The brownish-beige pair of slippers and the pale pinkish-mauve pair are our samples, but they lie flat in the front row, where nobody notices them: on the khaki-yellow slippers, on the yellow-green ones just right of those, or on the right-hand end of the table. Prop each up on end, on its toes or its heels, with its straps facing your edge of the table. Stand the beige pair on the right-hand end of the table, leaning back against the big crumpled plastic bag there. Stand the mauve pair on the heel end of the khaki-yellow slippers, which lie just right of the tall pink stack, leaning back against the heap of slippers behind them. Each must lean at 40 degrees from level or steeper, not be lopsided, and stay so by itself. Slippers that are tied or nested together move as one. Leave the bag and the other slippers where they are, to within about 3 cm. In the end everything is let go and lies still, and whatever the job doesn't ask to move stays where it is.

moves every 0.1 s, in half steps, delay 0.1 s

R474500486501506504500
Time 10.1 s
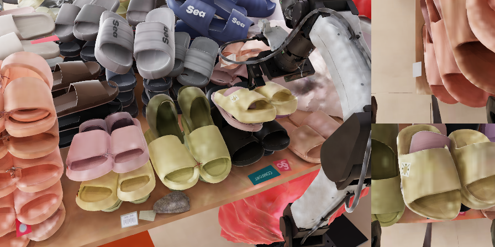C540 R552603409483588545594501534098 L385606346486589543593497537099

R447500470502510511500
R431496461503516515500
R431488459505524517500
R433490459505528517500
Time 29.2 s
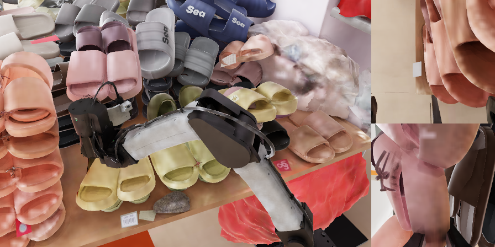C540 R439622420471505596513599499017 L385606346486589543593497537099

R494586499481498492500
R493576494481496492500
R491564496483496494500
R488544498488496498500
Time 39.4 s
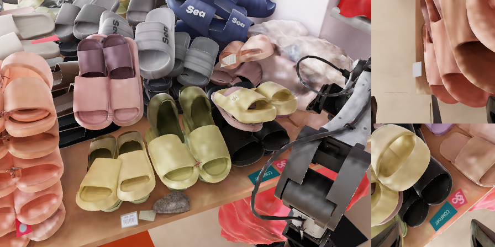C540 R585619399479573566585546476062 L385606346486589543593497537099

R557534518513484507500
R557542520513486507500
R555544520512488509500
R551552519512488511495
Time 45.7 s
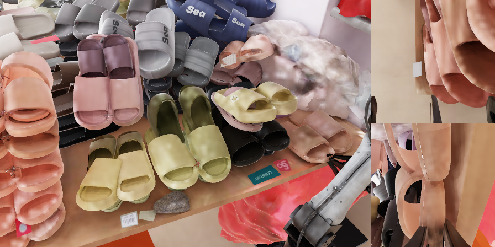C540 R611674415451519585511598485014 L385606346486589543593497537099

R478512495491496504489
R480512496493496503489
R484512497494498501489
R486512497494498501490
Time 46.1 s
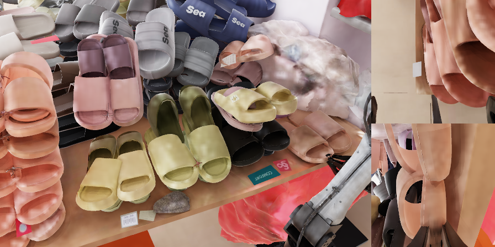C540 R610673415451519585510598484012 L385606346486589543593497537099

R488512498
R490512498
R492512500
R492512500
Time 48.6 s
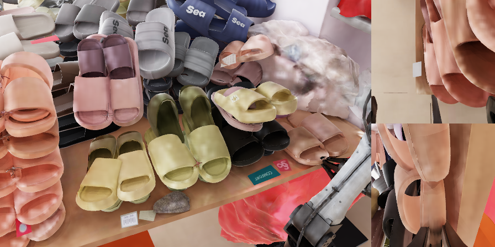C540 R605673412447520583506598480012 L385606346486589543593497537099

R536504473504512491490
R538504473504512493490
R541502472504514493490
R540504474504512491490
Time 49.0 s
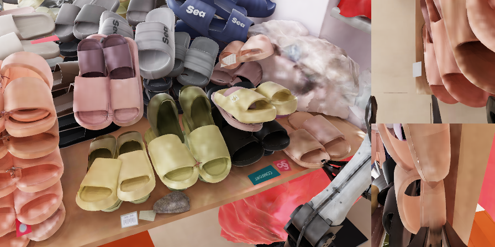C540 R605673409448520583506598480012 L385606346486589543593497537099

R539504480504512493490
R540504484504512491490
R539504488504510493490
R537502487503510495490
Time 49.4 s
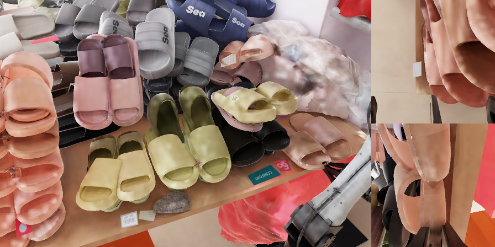C540 R605673407449521584507598480012 L385606346486589543593497537099

R539502490504510493490
R540504492504510493490
R539502492504510493490
R534502495503508495490
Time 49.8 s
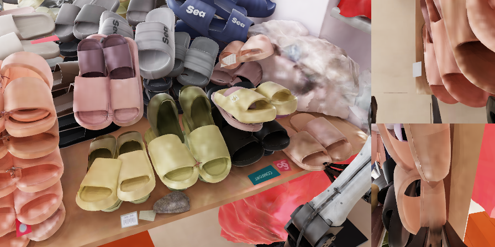C540 R606673407450520584507598480012 L385606346486589543593497537099

R531500496501508494490
R529500498501506494490
R527500498501506496490
R525500499503506495490
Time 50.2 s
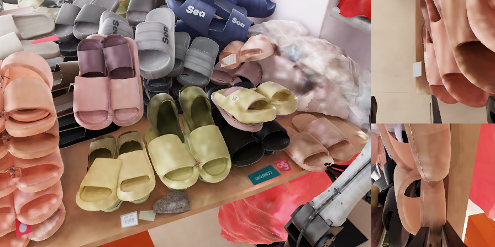C540 R607674406451520585507598480012 L385606346486589543593497537099

R525498499503504496490
R520498500
R520500500
R518500502501504494490
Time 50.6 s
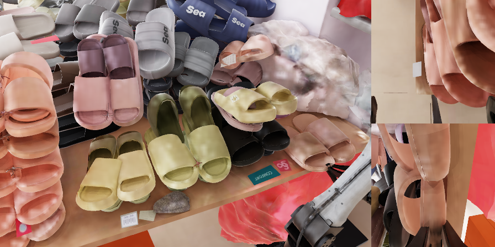C540 R607674406452520585506598481012 L385606346486589543593497537099

R518498502501504494490
R516498501
R514496501
R514496501
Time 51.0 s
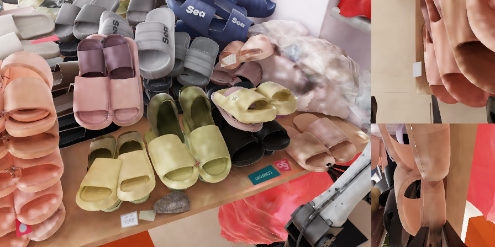C540 R608674406453520586506598481012 L385606346486589543593497537099

R514496501
R512496501
R512496501
R512496501
R512496501
R512496501
R512496501
R512496501
R512496501
R512496501501502496531
R512496501501502496531
R510494502500500498521
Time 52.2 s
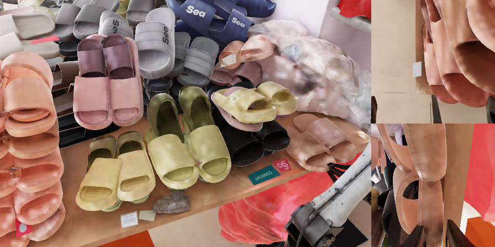C540 R609675405454522586508598480031 L385606346486589543593497537099

R500486508
R500484510506498501500
R496486509508500500500
R487490512508500502500
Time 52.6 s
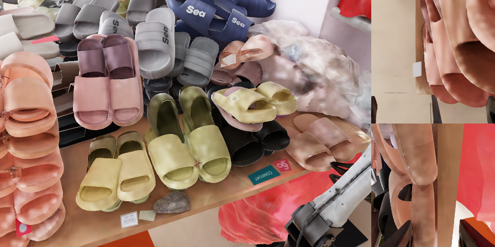C540 R611675405454524586509597478042 L385606346486589543593497537099

R476492515505498503500
R466494515500498508506
R465490513500500510506
R469486510498500510500
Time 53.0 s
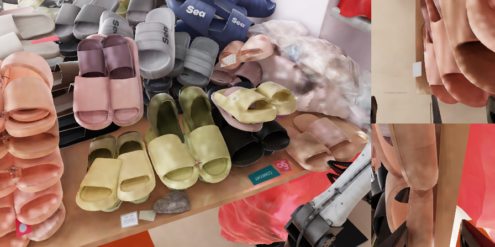C540 R609676407455523586513597481046 L385606346486589543593497537099

R470486508497500514500
R472488508498500512500
R472490508498500510500
R472488504498500510500
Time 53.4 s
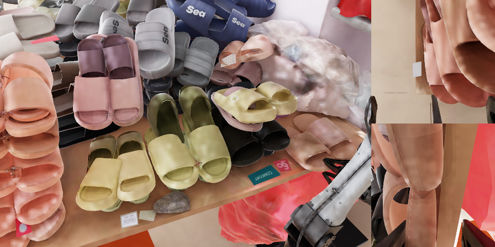C540 R607677409455523586513597481047 L385606346486589543593497537099

R477488501498500512500
R482488498498500510500
R486488499501498506460
R486488499501498504460
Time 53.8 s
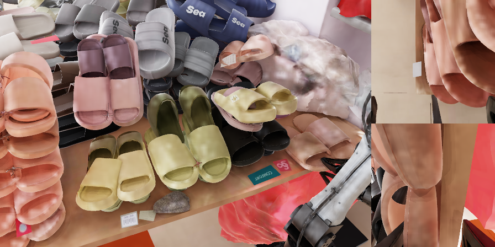C540 R606676410454522586509598480038 L385606346486589543593497537099

R488492499500498500473
R490494500500498500476
R490496500500498502476
R492498500502498502476
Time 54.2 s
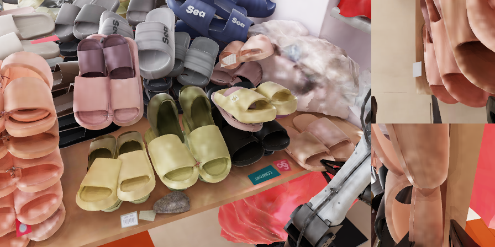C540 R605675410454522586509598480025 L385606346486589543593497537099

R494498501
R494498501
R496498501
hold
hold
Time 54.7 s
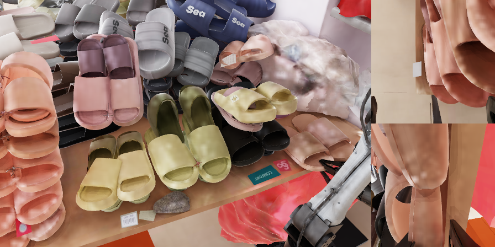C540 R604675410453521586509598480025 L385606346486589543593497537099

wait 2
R512488482504512499490
R524480462506524501490
R531466449505534505490
R546454448509542506490
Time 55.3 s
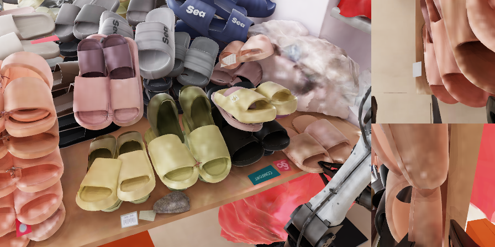C540 R603675406458521588509598481025 L385606346486589543593497537099

R540434455512544509490
R527422459512544521490
R513406466511538535490
R508400471509530543490
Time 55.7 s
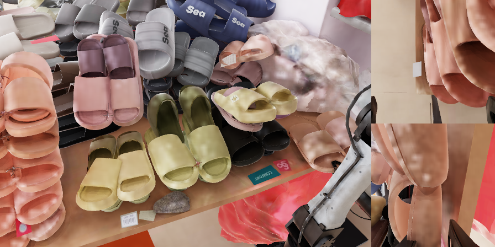C540 R608665400481516597518598488024 L385606346486589543593497537099

R512386484510520541490
R518372494510514531490
R521362498510510522490
R522358501509508516490
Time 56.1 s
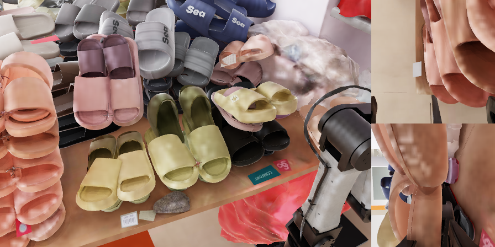C540 R607647398488508599504600492024 L385606346486589543593497537099

R531352509511508508490
R537344516512508501490
R538360533512510501490
R537374547512510501490
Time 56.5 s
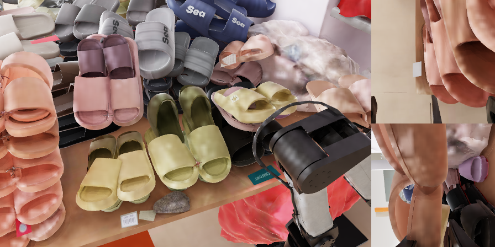C540 R607627399488503599499600497024 L385606346486589543593497537099

R544406564512514502490
R551424576513518499490
R558444574510522500490
R564462577510524500490
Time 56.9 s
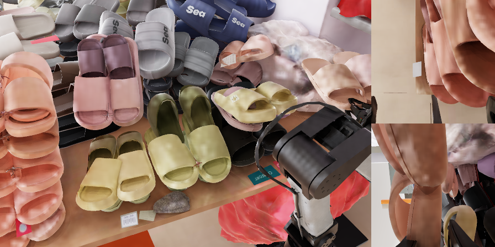C540 R606617409482500598496600500024 L385606346486589543593497537099

R565468579511524494490
R563470579512524492490
R560468554512524492490
R556474534512524492490
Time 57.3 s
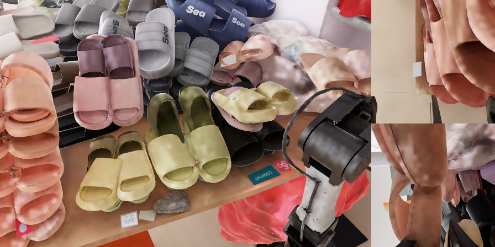C540 R608620421483499598494600500024 L385606346486589543593497537099

R554484526512522492490
R548492524510520492490
R544496522509518494490
R541498519507518495490
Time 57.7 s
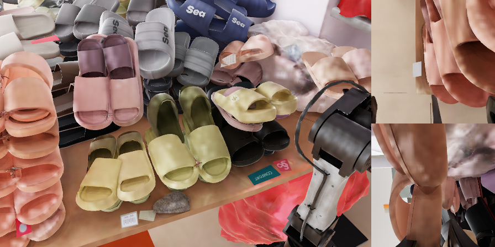C540 R610621424485497599496600502024 L385606346486589543593497537099

R541500517507518497490
R540502515504518499490
R540504515504516501490
R538508514504516501490
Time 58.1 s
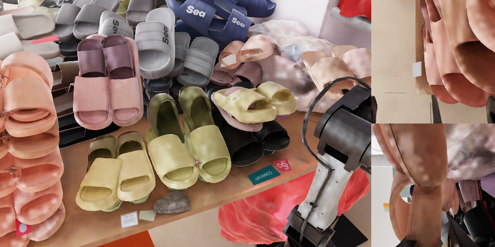C540 R611623426485496599498600504024 L385606346486589543593497537099

R538510514504516501490
R536506512502516502490
R535504509501516504490
R535504509501516504490
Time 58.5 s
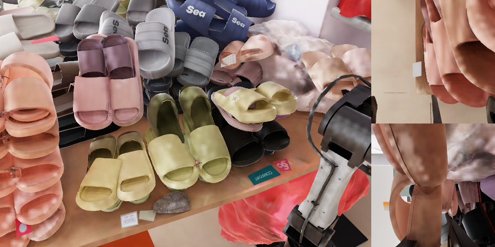C540 R611623426485494599500600506024 L385606346486589543593497537099

R535504509501516504490
R535504509501516504490
R535502509501516504490
R535502507499516506490
R533500507499516506490
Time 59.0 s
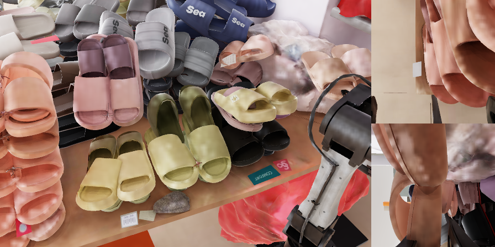C540 R611624427485494599500600506024 L385606346486589543593497537099

R532500505499516504490
R530500502499514504490
R527502500499514504490
R520502500499512504490
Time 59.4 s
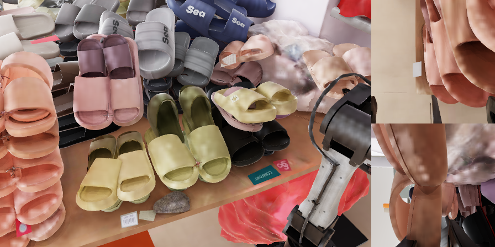C540 R612623428487494599500600506024 L385606346486589543593497537099

R517504497499510504490
R515502497499508504490
R511502498
R509502498
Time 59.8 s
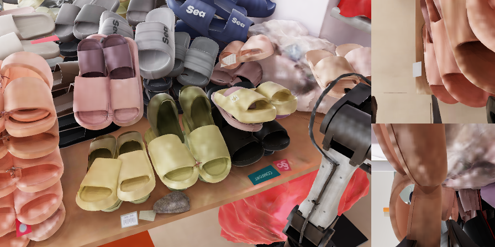C540 R614624428490494599499600506024 L385606346486589543593497537099

R507502497
R503502496
hold
hold
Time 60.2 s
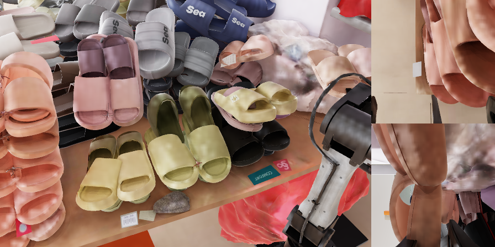C540 R615624428493494600498600506024 L385606346486589543593497537099

R498502498
R496500497
R495500497
R494500499
R494500499
R492500498
R493524503500496498507
R492546507498496500500
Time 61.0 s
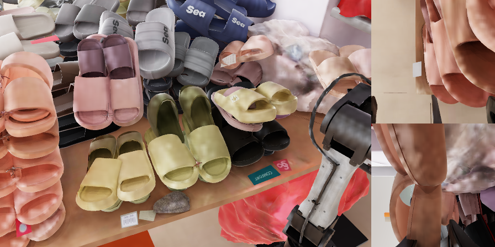C540 R616624428494494600498600506024 L385606346486589543593497537099

R492568509
R488582510493498505500
R483594511488498508500
R481602514485496513500
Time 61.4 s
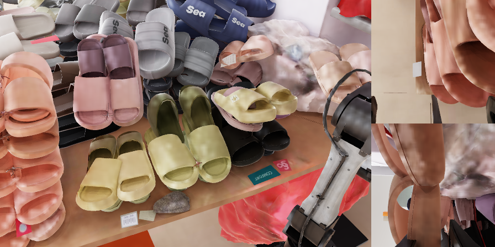C540 R618629429496491599503600509025 L385606346486589543593497537099

R478608516480496516507
R474616517477494520500
R467618520475492521507
R463620521475490523500
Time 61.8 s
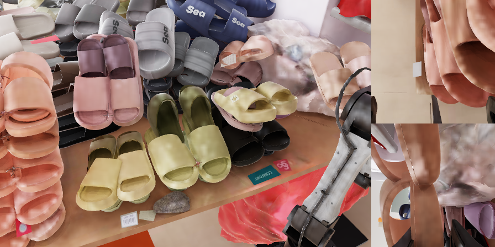C540 R621638430501493600505600507028 L385606346486589543593497537099

R459618522475490521507
R459610522475488519500
R457604520474488519507
R459590520474488515500
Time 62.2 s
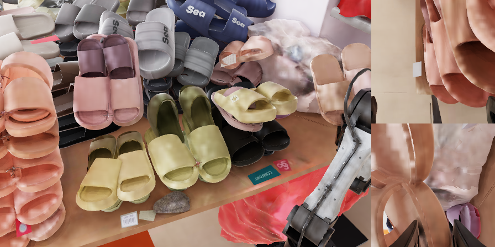C540 R622654432506505600493600496030 L385606346486589543593497537099

R461546522487486501507
R464514527495482493500
R464500527500480492500
R465494529500478490500
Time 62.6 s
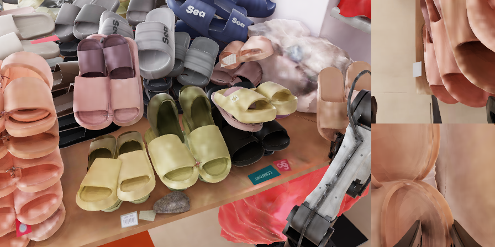C540 R622669432509520597482597482027 L385606346486589543593497537099

R464490533500478490507
R464488533502478490500
R464478533506476489500
R465480531506476491500
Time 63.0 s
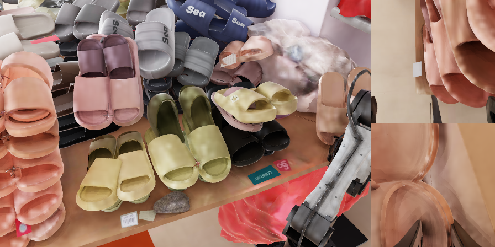C540 R622673432510526596480595476026 L385606346486589543593497537099

R465484531504476493500
R465488531502478492500
R465490529501478494500
R466486527503480495500
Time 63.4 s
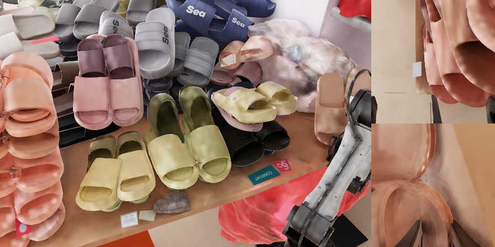C540 R621674433508529595481594473026 L385606346486589543593497537099

R466486526505480495500
R466484526505480495500
R466484526505480495500
R466484526505480495500
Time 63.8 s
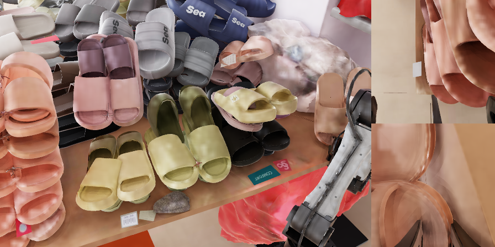C540 R622674433508529595482594473025 L385606346486589543593497537099

R464484525505480497500
R464484525505480497500
R464484523505480497500
R465484521507482497500
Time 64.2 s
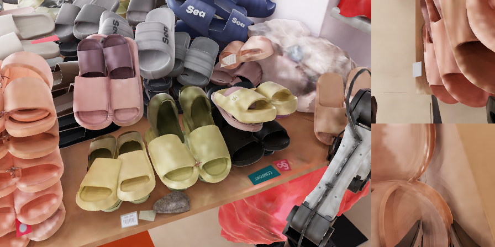C540 R622674434508530595482594472025 L385606346486589543593497537099

R465484521507482497500
R467486522505482497500
R470486518505484497500
R473486513506486499500
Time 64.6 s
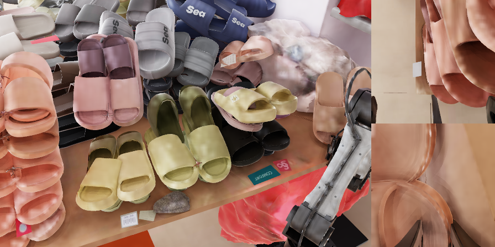C540 R621674435507530595483594472025 L385606346486589543593497537099

R480486508506488499507
R491488502504492499500
R506490499
R511492498
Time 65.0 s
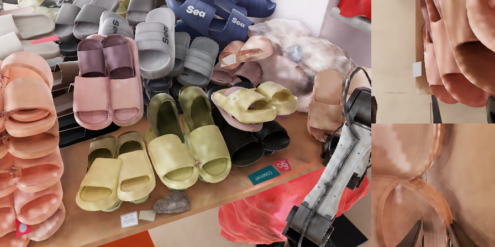C540 R616674436499529596484595472024 L385606346486589543593497537099

R513492499
R515492499503504496500
R513492499
R510494500
R510494500503504496507
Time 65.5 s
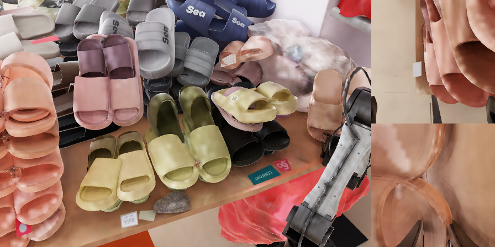C540 R616674436498528596484595472024 L385606346486589543593497537099

R508494500
R508498500
R506500499
R506500499
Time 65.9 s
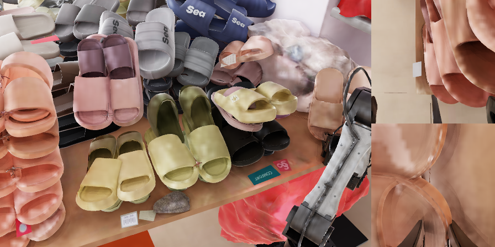C540 R616673437499527596486595473022 L385606346486589543593497537099

R506500499
R506500499
R504500499
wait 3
R500500498494500501514
R500500498489500502510
R501494496484500499500
R497496493478500499500
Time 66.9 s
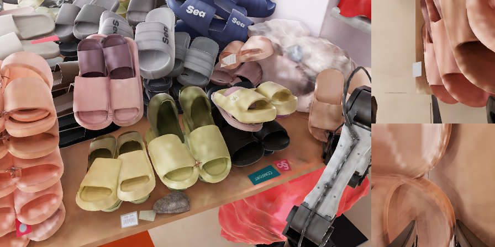C540 R617673436499531595484594469033 L385606346486589543593497537099

R498494491474498497500
R496494491475498495500
R493496484479496493500
R490498478483496494500
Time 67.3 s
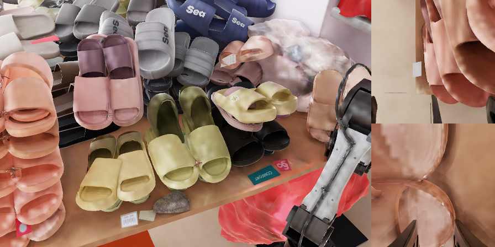C540 R618672435501544590483588456033 L385606346486589543593497537099

R488498469489496496500
R490496459495496497500
R486494450496494491500
R473498443496490491500
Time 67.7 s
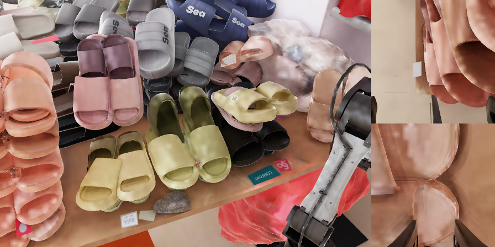C540 R620668432504547588488588454033 L385606346486589543593497537099

R459490442495484483508
R457482444497478475508
R454474445499476467510
R456472448500474463506
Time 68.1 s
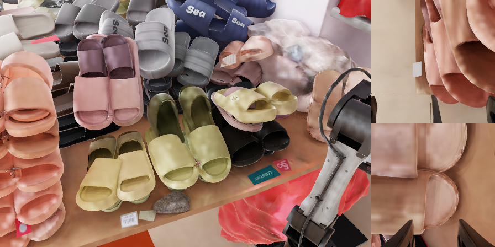C540 R620662424508545589502589455041 L385606346486589543593497537099

R452476447497472465508
R453478449498472463506
R453478451498472463509
R453480451498472463506
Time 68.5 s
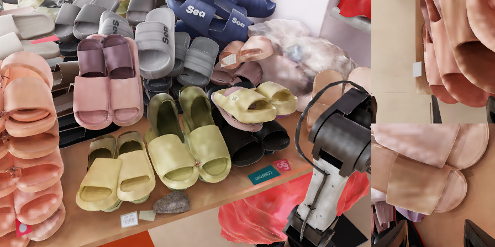C540 R618651417510541590527586457052 L385606346486589543593497537099

R453480451500472463508
R455480452500472463506
R458502467496476479500
R461520482496480491500
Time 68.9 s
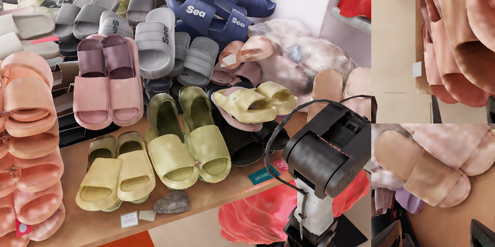C540 R616642411512537592551577462062 L385606346486589543593497537099

R465536493495486505500
R469538493494490511500
R469538491495492513500
R469538491495492513500
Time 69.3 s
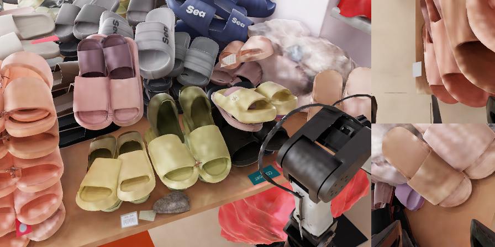C540 R615641410511536593557574464062 L385606346486589543593497537099

R475532493495494513500
R484518497496496507500
R492510500
R496508501
